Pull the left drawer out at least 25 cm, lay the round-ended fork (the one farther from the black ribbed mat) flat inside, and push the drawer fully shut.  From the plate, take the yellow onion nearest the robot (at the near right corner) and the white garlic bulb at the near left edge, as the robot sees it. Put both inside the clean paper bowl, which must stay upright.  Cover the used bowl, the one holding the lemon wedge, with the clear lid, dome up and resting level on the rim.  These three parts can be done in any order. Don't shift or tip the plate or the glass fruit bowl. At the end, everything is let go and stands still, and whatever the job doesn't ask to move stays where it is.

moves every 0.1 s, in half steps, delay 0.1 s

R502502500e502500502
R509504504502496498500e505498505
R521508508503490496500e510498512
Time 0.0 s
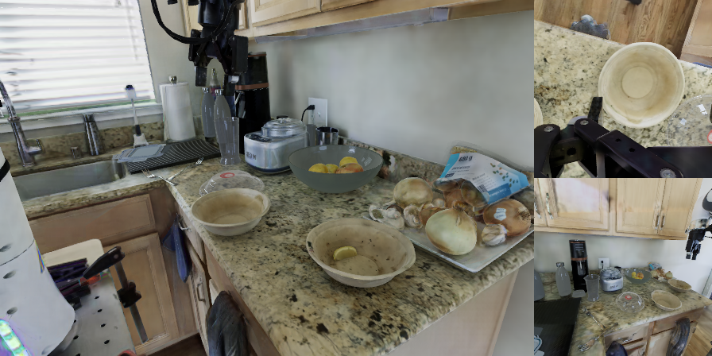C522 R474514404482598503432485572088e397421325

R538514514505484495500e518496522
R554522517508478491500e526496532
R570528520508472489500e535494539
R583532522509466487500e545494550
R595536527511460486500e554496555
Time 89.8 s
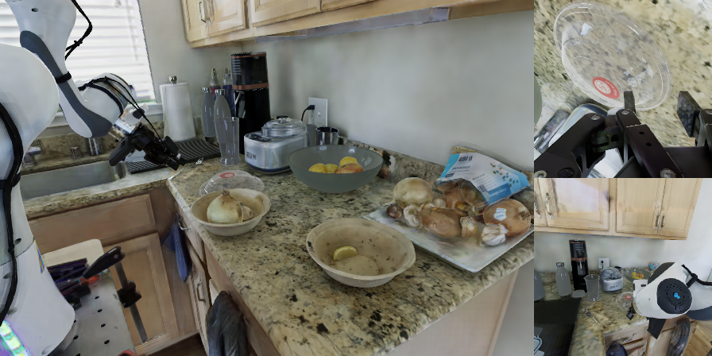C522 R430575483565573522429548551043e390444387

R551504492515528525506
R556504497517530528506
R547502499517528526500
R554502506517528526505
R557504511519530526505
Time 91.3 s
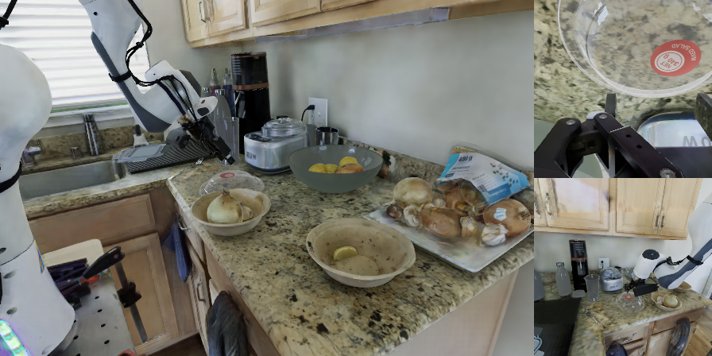C522 R467576488547586521448507585068e410447392

R496512511504506511500
R494512509504506511500
R492512509504506511500
R492512509504506511500
R486510508502504509500
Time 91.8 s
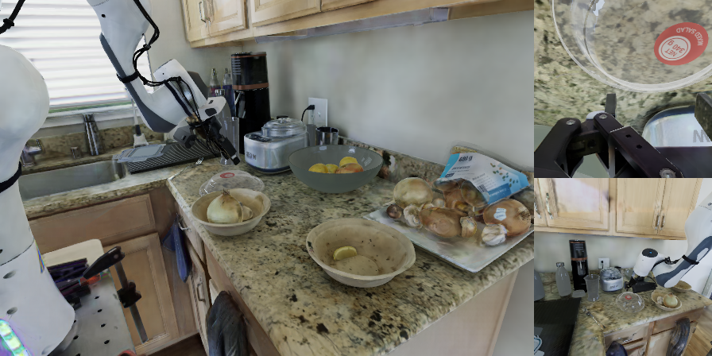C522 R471576490544587522452502588068e413447393

R482510507500502508500
R476510506499500506500
R475510505
R473510503
R475510503
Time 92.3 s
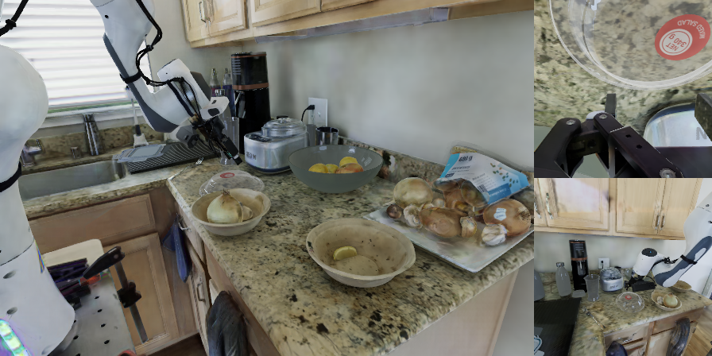C522 R472576490543587523453501588068e415448393

R479508502
R488506500
R496502497
hold
R503498496
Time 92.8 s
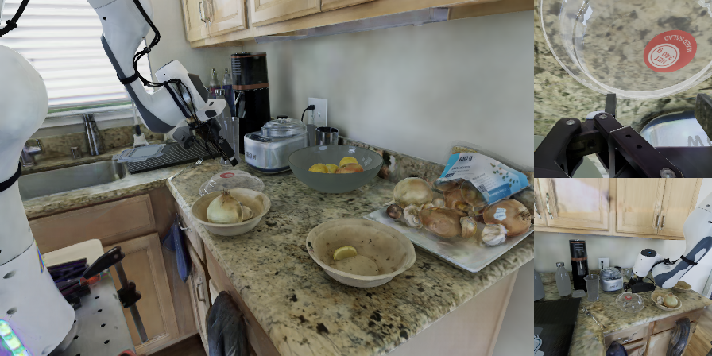C522 R469578491541588523452500588068e414448393

hold
hold
hold
hold
hold
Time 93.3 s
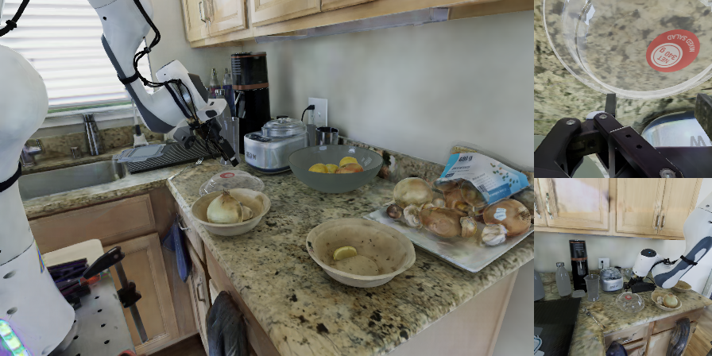C522 R469578490541588522453500588068e415448393

R518502512
R539504522
R564510537
R581516546
R569520544
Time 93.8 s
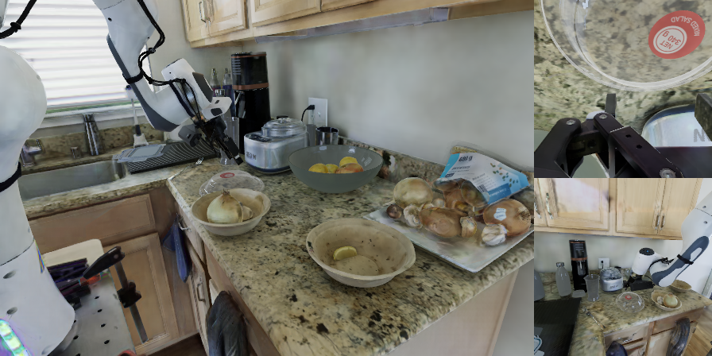C522 R474577493541589522453500588068e417450394

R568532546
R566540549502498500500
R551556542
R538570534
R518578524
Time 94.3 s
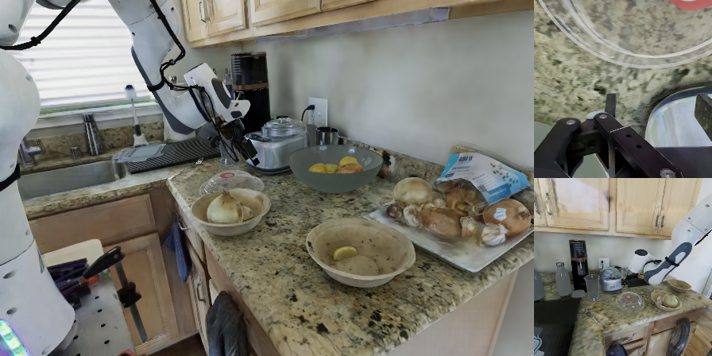C522 R486582499541589522453500588068e424458398

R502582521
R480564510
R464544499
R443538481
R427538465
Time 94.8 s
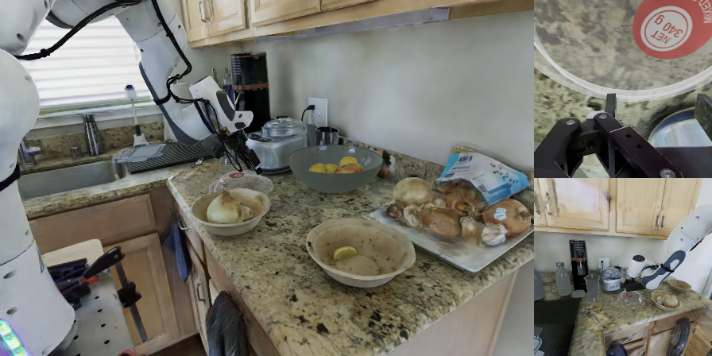C522 R487590500541589522452501588068e425464402

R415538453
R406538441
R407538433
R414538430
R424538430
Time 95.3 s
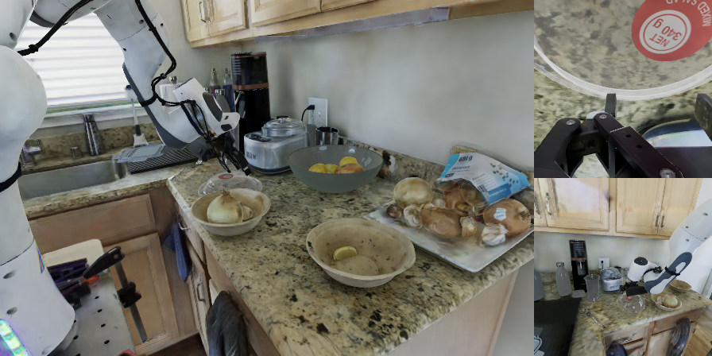C522 R477590499542587524451500587068e416462402

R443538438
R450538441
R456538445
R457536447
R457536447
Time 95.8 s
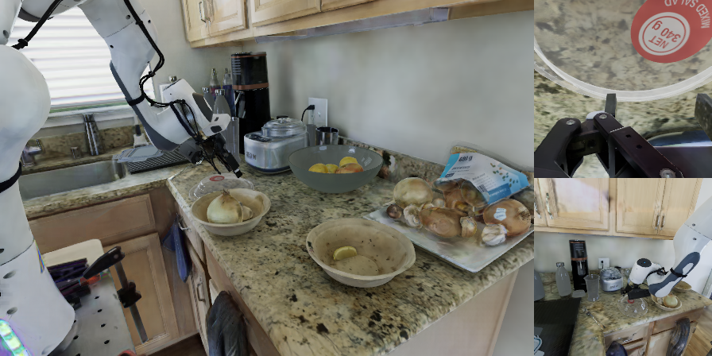C522 R470590495542588524451500587068e411459401

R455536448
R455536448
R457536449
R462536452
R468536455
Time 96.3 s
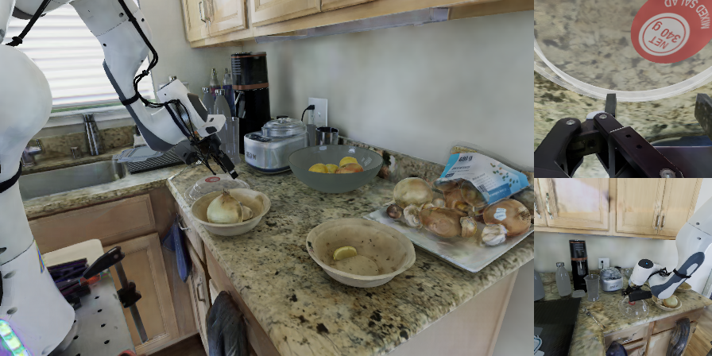C522 R467590493542588524451500587068e409458401

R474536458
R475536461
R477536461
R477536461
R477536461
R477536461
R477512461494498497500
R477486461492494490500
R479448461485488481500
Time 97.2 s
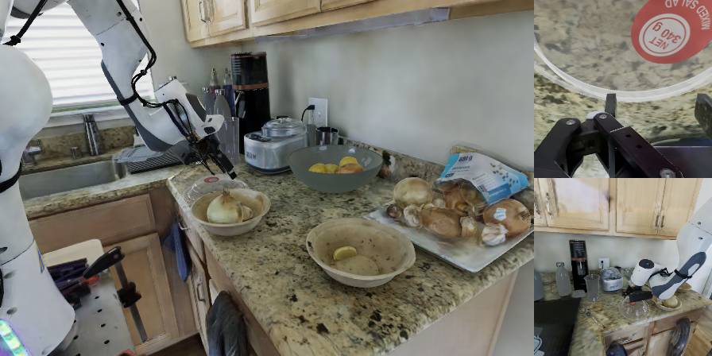C522 R466590493542588523450501587068e407457400

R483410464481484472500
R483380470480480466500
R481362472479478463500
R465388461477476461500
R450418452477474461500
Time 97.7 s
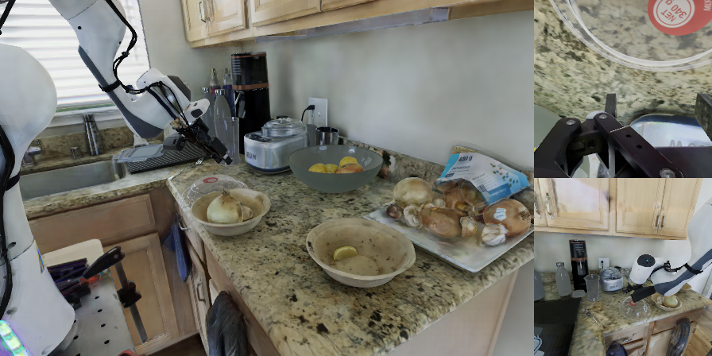C522 R463575491556581518443521580068e397451395

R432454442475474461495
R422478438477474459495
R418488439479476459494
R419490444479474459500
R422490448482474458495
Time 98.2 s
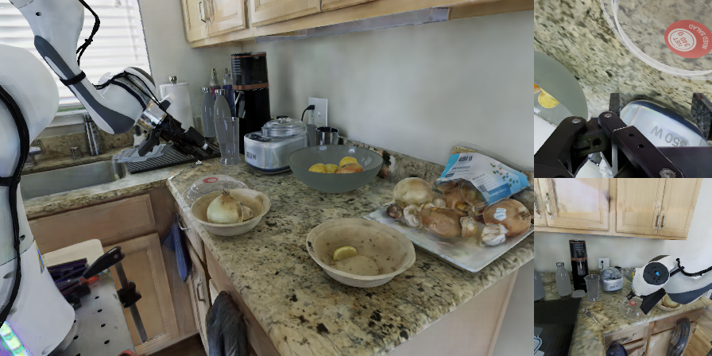C522 R449569482572568516440549563061e383447387

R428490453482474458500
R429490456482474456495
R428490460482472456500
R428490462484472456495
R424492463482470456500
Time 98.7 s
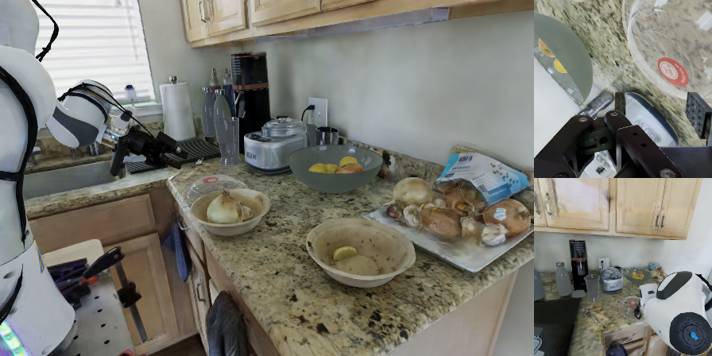C522 R431569472585548520448574542054e368449380

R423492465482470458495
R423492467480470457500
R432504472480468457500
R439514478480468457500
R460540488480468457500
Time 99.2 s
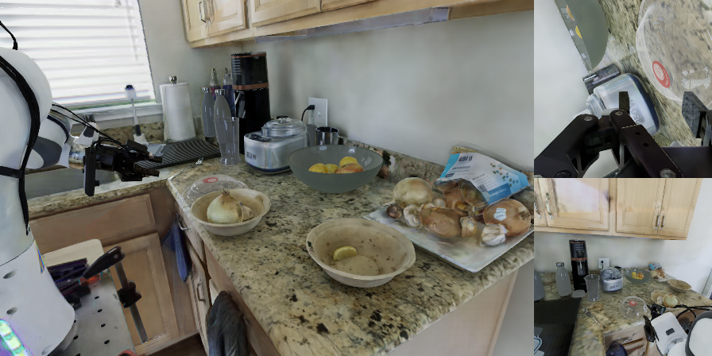C522 R416570464591529529464591522049e356455375

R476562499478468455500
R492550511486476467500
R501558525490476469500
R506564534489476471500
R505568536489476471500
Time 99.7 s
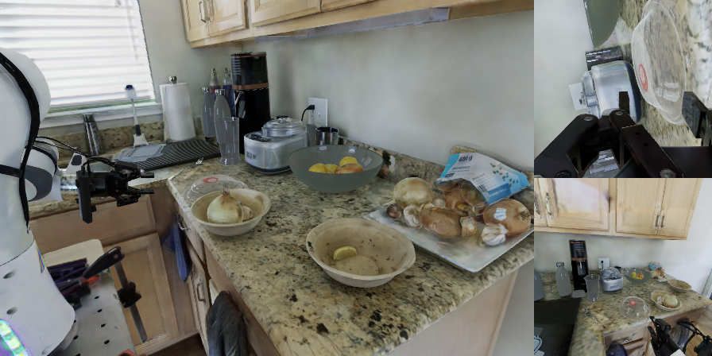C522 R414581460592516537480598507049e347467375

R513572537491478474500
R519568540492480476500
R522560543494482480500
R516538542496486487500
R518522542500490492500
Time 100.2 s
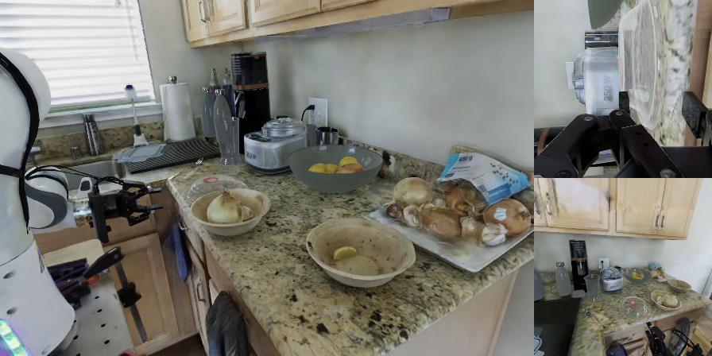C522 R417594462590506544494600498049e342483378

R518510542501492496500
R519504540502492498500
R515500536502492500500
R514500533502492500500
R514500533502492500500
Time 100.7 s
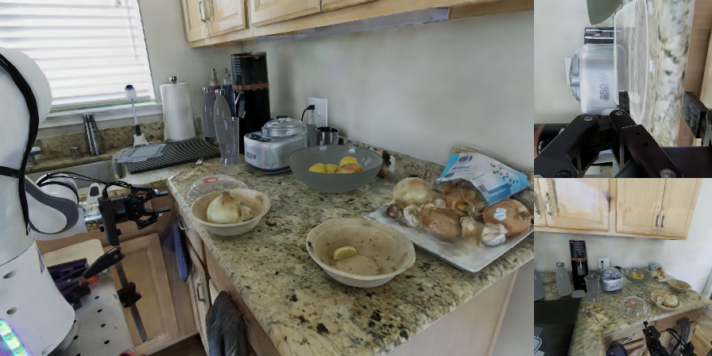C522 R421597465589504545497600497049e343489381

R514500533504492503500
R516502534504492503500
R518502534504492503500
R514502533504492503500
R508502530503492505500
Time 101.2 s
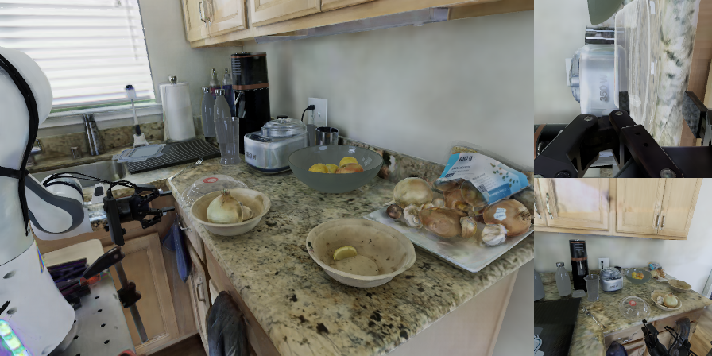C522 R423597466589503545498600497049e344490383

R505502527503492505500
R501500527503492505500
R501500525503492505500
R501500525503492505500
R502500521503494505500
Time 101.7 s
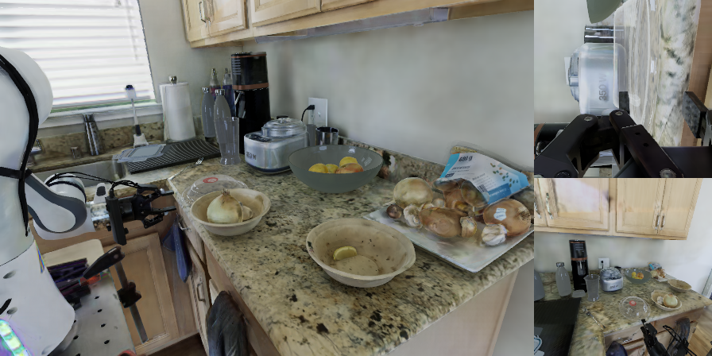C522 R424597468589503546498600497049e344491383

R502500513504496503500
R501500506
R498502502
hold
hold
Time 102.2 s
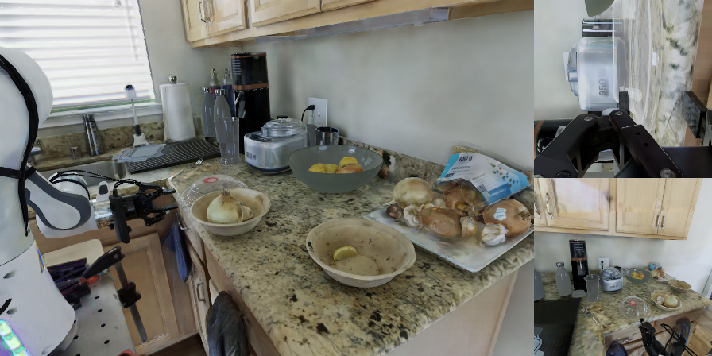C522 R424597470588504548496600498049e344491383

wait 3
R486480489503504505500
R471462480508508512500
R459436472514516521500
R452412462519524530500
R472402464521530537500
R496404467523534541500
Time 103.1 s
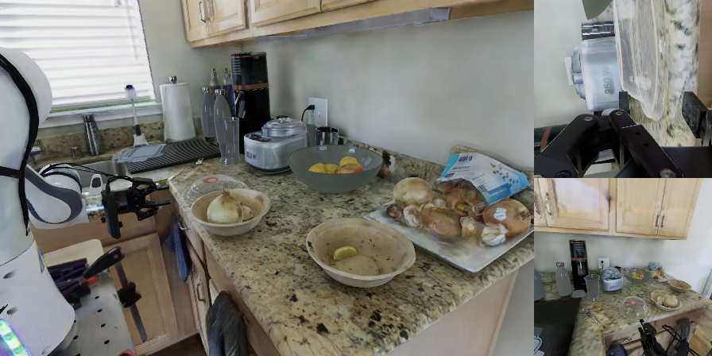C522 R419592471589508545488599506049e345484382

R518414471522536543500
R528428473522536545500
R531438476523536547505
R529444477523534547505
R530450479523534549505
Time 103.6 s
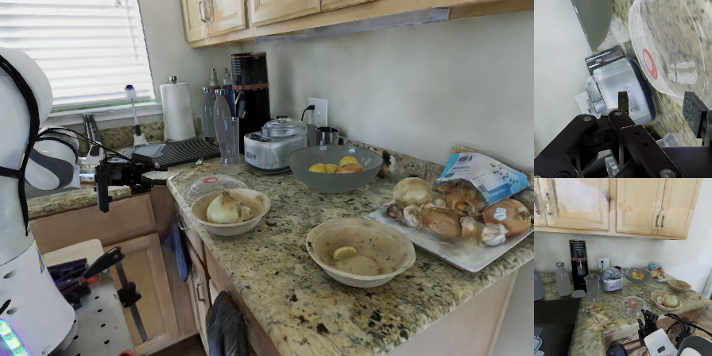C522 R421577472592522532469591527052e352466381

R530456479523534549500
R538466483523534549500
R543474486523534549500
R553486490523532549500
R560494493523532549500
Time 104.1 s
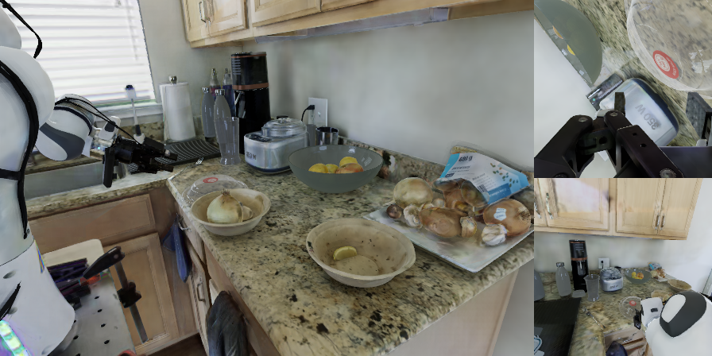C522 R429570474589542521454574548055e364454382

R564500496523532547506
R563504500523532547506
R563504502523532547506
R560504506525530548500
R559502510526530546500
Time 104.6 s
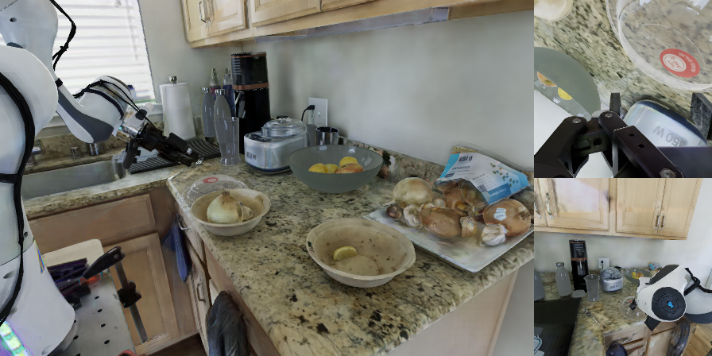C522 R443570477578561514448551568062e377448386

R559500513526530546500
R562502518526530546505
R561504522526528546505
R562512526521524541500
R564518529519520536500
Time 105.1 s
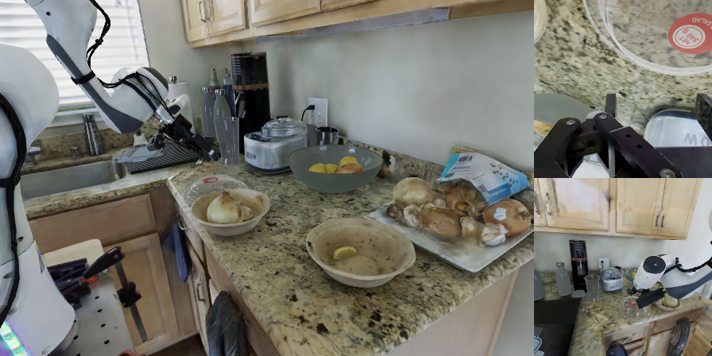C522 R458572481562577513453524585068e390446389

R555522529514516531500
R555530531513514527500
R558538536511512525500
R550540534510510520500
R543556531509506518500
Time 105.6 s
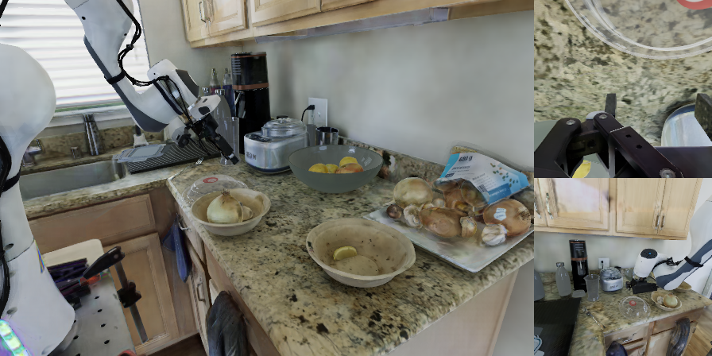C522 R472575485550585516461506592068e404448393

R532566527505504515500
R516560521504502511500
R503558517501500506500
R493552515
R488548512
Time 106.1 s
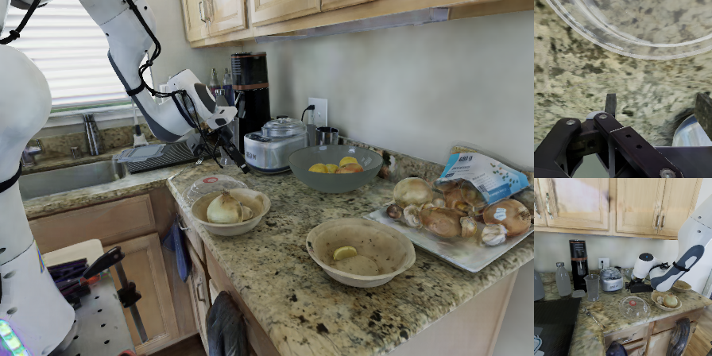C522 R479585488545588517464500593068e411455399

R488536510
R490532508
R491528506
R491526504
R491528504
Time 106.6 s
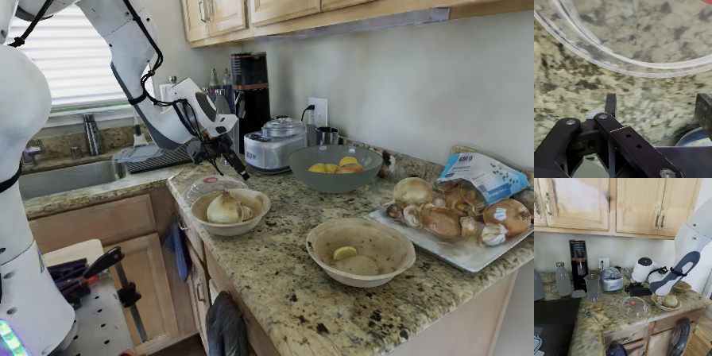C522 R478590488545588517463501593068e411459401

R491528504
R491528504
R491524504
R491518504
R491512506
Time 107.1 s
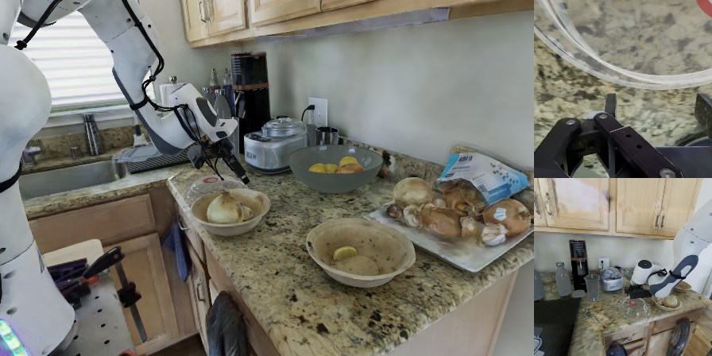C522 R478593488545588517462501593068e410461402

R491508506
R491506504
R491506502
R496506501
R498504500
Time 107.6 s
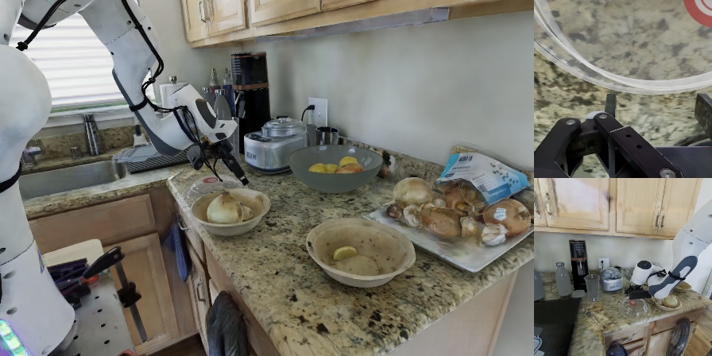C522 R477594489544588517464500593068e410462403

hold
hold
hold
hold
R489498494
